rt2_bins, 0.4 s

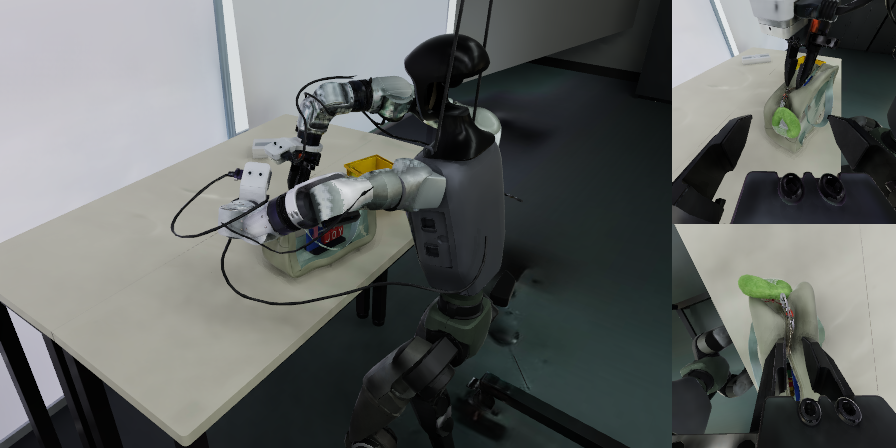R 296 109 172, 10 28 -95, 96 -29 2, 17. L 264 217 200, 35 -87 -34, -93 -38 0, 83. Camera -434 949 760, 51 -69 -52, -80 -60 0

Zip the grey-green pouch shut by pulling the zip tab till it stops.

0 128 128 126 128 128 128 255 128 128 128 128 128 128 0
